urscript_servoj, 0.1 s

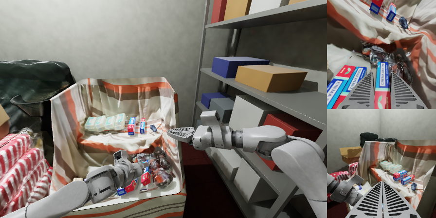R joints -50 -31 3 -136 28 -50 45, 493 2 218, 46 85 -26, 88 -48 0, 0. L joints 49 60 34 -130 -101 3 50, 523 141 -34, 71 -21 -68, 18 -87 46, 47. Base. Camera 38 27 566, 89 0 -46, 1 -100 0
servoj([-0.8795, -0.5463, 0.0549, -2.3753, 0.4883, -0.8805, 0.7923]) # right
rq_move(255) # right
servoj([0.8589, 1.0459, 0.5998, -2.2669, -1.7617, 0.0607, 0.8723]) # left
rq_move(156) # left
set_base([0.000, 0.000, 0.0000])

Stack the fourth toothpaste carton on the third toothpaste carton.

servoj([0.8524, 1.0453, 0.6007, -2.2533, -1.7614, 0.0733, 0.8531]) # left
rq_move(154) # left
set_base([0.000, 0.000, 0.0002])
